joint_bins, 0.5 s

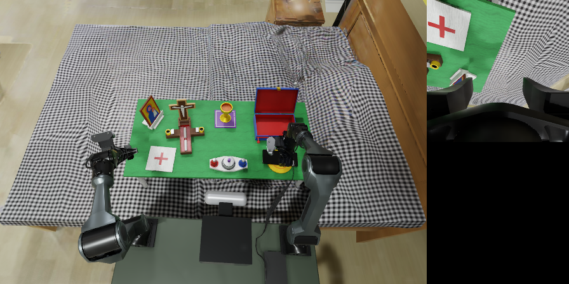R joints 1 118 -72 1 50 -87, 366 -286 307, 0 0 -100, -100 5 0, 85. L joints 21 68 -42 1 39 0, 263 397 460, 50 18 -85, -34 94 0, 71. Camera -138 21 1347, 47 1 -88, 5 -100 2

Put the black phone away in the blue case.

128 133 131 128 120 128 255 128 128 128 128 128 128 211
